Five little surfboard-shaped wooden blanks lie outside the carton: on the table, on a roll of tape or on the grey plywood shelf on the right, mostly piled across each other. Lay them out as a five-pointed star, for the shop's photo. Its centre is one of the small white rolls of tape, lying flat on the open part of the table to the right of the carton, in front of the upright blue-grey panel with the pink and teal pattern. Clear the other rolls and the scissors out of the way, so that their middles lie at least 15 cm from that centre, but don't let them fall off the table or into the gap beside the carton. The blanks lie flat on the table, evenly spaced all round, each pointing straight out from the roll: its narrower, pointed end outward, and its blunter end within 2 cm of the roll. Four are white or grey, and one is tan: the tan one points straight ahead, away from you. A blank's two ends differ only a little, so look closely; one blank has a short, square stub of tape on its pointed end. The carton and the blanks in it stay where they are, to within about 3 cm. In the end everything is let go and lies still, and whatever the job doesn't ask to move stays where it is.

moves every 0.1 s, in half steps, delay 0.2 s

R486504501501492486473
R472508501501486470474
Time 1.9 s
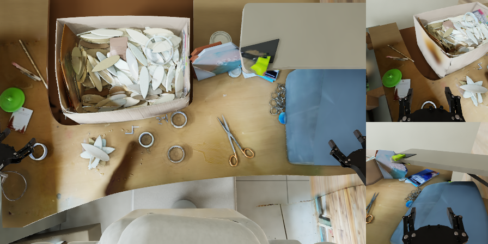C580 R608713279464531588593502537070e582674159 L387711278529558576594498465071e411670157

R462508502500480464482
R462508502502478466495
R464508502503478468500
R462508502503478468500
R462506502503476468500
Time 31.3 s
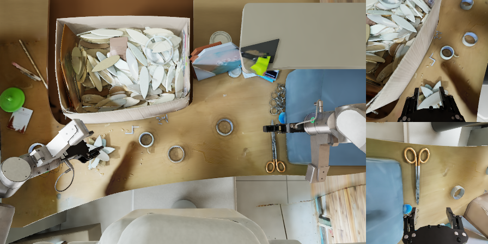C580 R567728286464593510407464493068e629635218 L437726276549580535556502417045e387663173

R520492503500502504500 L520506499498512504500
R520488503498500506500 L524508499498516508500
R526488505498500506500 L528510499498518508500
R528488505498500506500 L528508499498518508500
R526488503498500506500 L526510497501524514500
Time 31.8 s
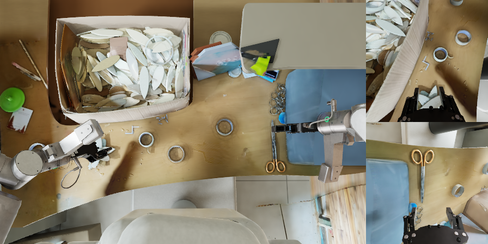C580 R572726285458591508409459493068e629635214 L443728276549582528546502411045e381662181

R524488505500500506500 L526512497501530520500
R514492505 L518508497501520514500
R512494503500502502500 L508506500503520516500
R514492503498500504500 L504508496501526520500
R518490503 L500506496501530526500
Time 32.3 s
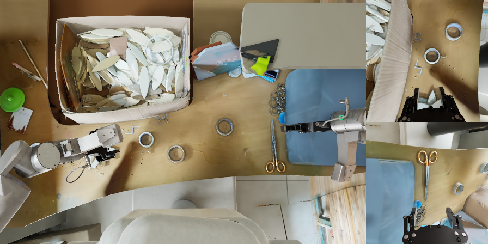C580 R577724285455589506411455493068e629636212 L447731275543588519528507404045e375658195

R518490505500500504500 L494506496503530528500
R516490503 L488502497503530528500
R520492505500500504500 L484500495501528526500
R520490503498500506500 L480500497499526526500
R522490503498500506500 L480500497497524526500
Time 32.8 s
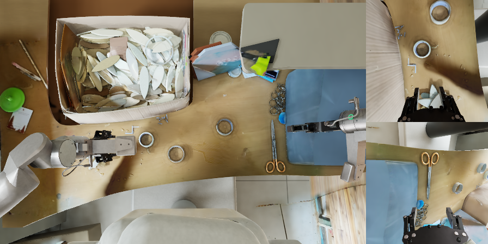C580 R581723284451587505413451493068e629636211 L445733273524596511501511401045e372655208

R514492505 L492498500499514516500
R512492505500500502500 L492498502501514514500e499492532
R514490503500500504500 L484500497499518518500e498488534
R514490503 L482498499499516518500
R514492503500500504500 L488498499499516516500
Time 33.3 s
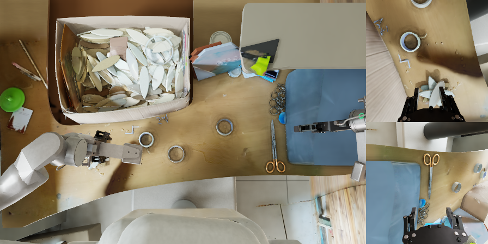C580 R585721284448585503415448494068e629636211 L440733272507600506482508402045e372656217

R512492503e500490506 L490500498499516514500
R512494503498500502500 L488500501499514514500
R508498498 L484500501501512514500
R508498498498500502500 L484498503501510512500
R506496502 L488498501498510510500
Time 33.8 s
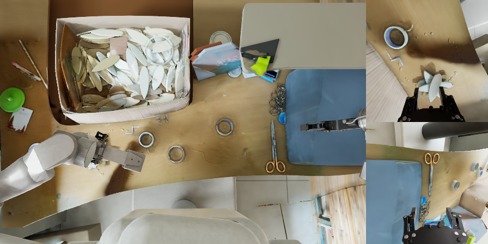C580 R588720284445584502416446495068e629635211 L437734271495600505469503405045e372652225

R508496502 L488498501498510510500
R508496502500500502500 L488498501499510512500
R508496504 L490498500498508510500
R508496504500500502500 L490498504498508508500
R504494502 L490500502498508508500
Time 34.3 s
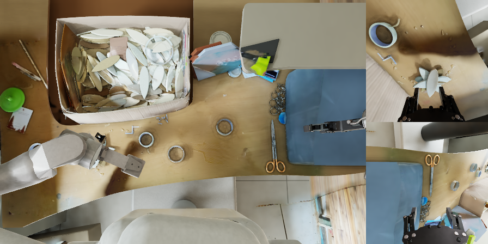C580 R590719284444583502417444495068e629635211 L434733270487599504461498408045e372646233

R506496502500498502500 L492500500498508510500
R506496502 L490500500496508510500
R508496504500500502500 L490498502496510510500
R504494504 L488498503498510510500
R506496504500500502500 L490498500498510510500
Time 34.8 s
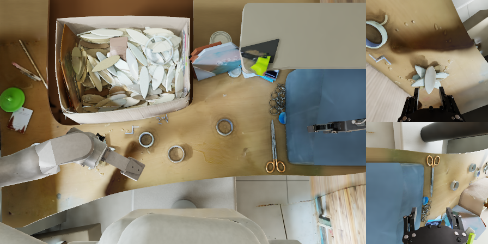C580 R592718283442582501418442495068e629635211 L432734270479598502455493411045e374641240

R502498504 L494500500498504506500
hold
R498498502
hold
R498498502
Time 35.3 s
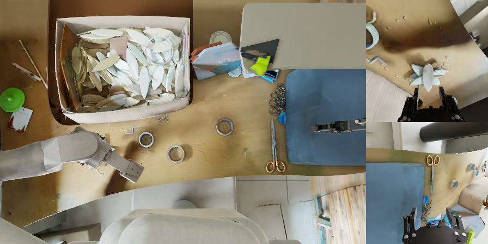C580 R593717284442581501419442496068e629635211 L430734270475597502453490413045e376638244

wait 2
L500504500502502500500
L498506500504502500500
L498508496504500498500
L498508494504500498500e500482504
L498510496e504478510
L496506502506502500500
L498508500
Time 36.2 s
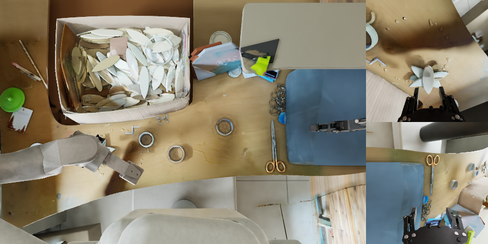C580 R593717284442581501419442495068e629635212 L430736270476597505452493413045e375637244

L498506496
L498508496502500500500e502492506
L498508498e502492506
L498508498502502500500
L500506500
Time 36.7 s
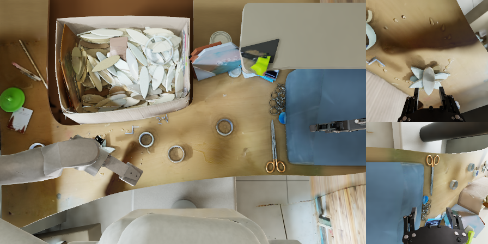C580 R593717284442581501419442495068e629635212 L430737270476597508452496412045e376635244

L500508498502500500500
L500510498
L500512496502500500500
L500508498
L500506498
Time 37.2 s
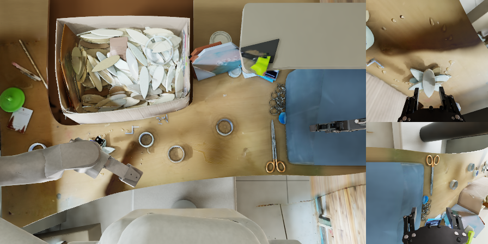C580 R593717284442581501419442495068e629635212 L430739270477597511452498413045e376636245

L502506500
L502506500
L500506498
L500506500
L500508498
